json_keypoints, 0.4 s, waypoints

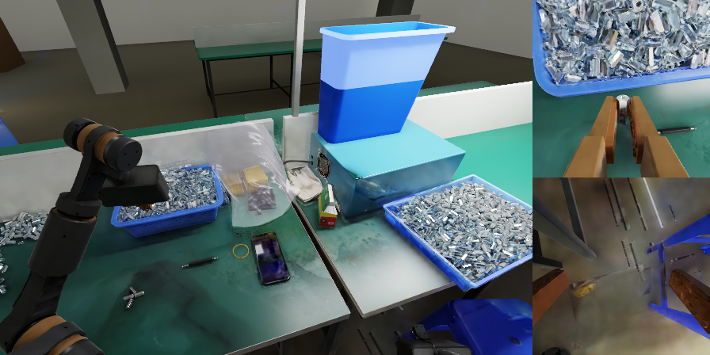R 512 -420 -257, 52 -1 -85, -2 -100 0, 72. L 692 294 158, 40 7 -91, 12 -99 -3, 8. Base. Camera 224 -1 590, 80 -1 -60, -3 -100 -2
{"right": {"points": [449.4, -418.3, -155.0, 513.2, -373.7, -257.3, 511.0, -465.6, -257.4]}, "left": {"points": [643.8, 285.3, 267.4, 693.5, 280.4, 157.4, 690.1, 308.1, 158.2]}, "base": [0.0, 0.0, 0.000]}

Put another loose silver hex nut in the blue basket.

{"right": {"points": [449.4, -418.2, -155.1, 513.3, -373.5, -257.3, 511.0, -465.5, -257.5]}, "left": {"points": [702.9, 282.2, 306.2, 766.6, 288.9, 204.3, 761.4, 308.2, 204.3]}, "base": [-0.1, 0.0, 0.000]}
